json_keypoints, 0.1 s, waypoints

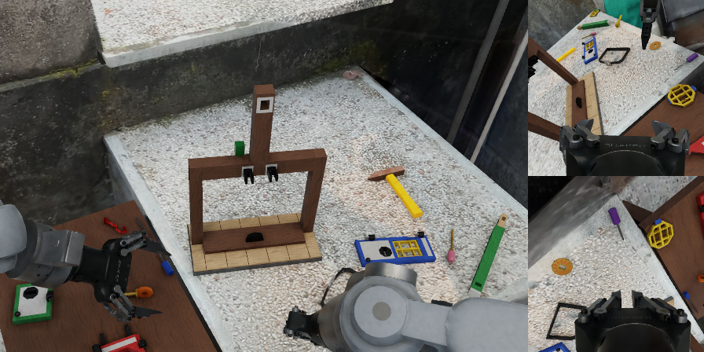R 455 -124 91, 46 23 -86, 14 94 32, 16. L 524 73 129, 25 -69 -68, -88 12 -45, 88. Camera 2 3 869, 71 -10 -69, -7 -100 7
{"right": {"points": [399.4, -151.3, 194.2, 452.7, -141.1, 85.7, 457.6, -107.3, 97.2]}, "left": {"points": [494.5, 156.0, 210.2, 476.3, 79.3, 104.8, 572.0, 65.9, 153.6]}}

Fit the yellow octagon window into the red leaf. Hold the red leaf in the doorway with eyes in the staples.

{"right": {"points": [391.2, -68.0, 183.9, 431.5, -69.8, 69.5, 428.7, -34.8, 73.4]}, "left": {"points": [501.7, 171.0, 194.4, 448.5, 150.9, 75.7, 525.5, 79.7, 102.7]}}
